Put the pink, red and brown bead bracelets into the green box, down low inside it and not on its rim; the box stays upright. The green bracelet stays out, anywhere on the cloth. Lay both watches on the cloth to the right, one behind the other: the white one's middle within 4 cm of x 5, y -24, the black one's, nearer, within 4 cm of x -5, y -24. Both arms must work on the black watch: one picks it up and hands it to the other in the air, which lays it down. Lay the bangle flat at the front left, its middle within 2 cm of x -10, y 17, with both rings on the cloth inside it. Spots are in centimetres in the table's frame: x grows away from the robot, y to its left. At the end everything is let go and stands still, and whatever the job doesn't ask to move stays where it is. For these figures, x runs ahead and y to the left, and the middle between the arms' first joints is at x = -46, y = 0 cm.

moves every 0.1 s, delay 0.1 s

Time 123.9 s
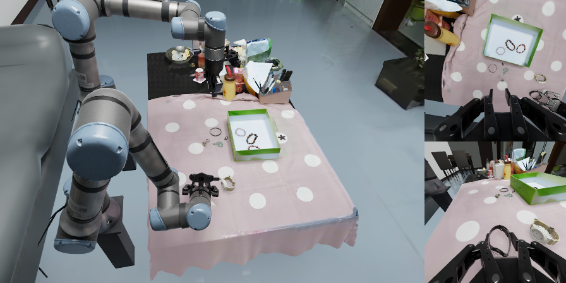C546 R490740422497559581600507498054 L502680497497600499537500407034

R500507500
R500505500
R500504500
R500503500500500500516
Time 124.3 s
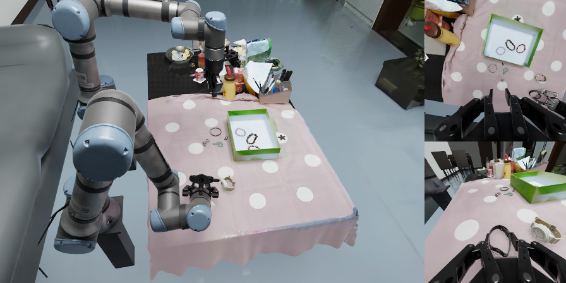C546 R490742422497559581600507498054 L502680497497600499537500407034

R500501500500500500516
R500500500500500500516
R500499500500500500516
R500493499500500500509
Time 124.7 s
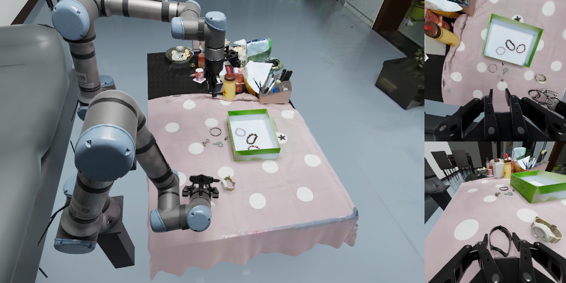C546 R490743422497559581600507498066 L502680497497600499537500407034

R500486498
R501471495
R501457492499501500500
R503444485496504499500
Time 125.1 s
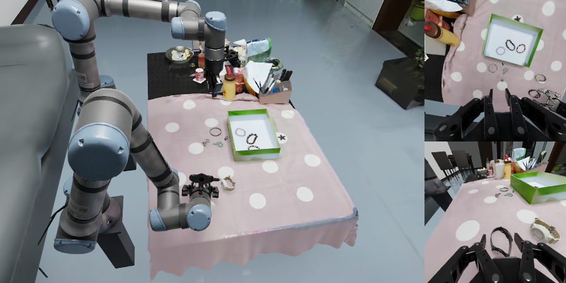C546 R490740422497559581600508498071 L502680497497600499537500407034

R504434478492506498500
R506428471487509496500
R506424465483512495500
R506431467483512495500
